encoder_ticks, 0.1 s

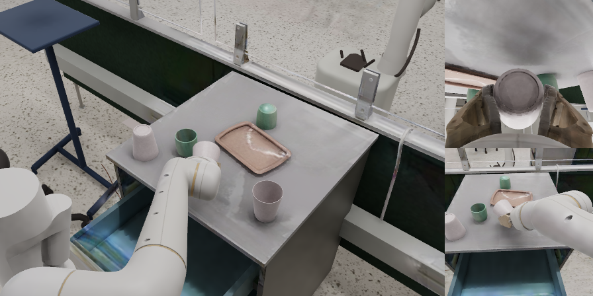R joints 0 -9 36 111 11 24 -188, 505 26 69, 61 46 -65, -60 80 0, 65. Camera -105 -574 914, 56 49 -67, 66 -75 0
2043,1948,2453,3313,2177,2322,-89,65

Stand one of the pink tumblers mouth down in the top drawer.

2044,1944,2449,3303,2179,2334,-89,24
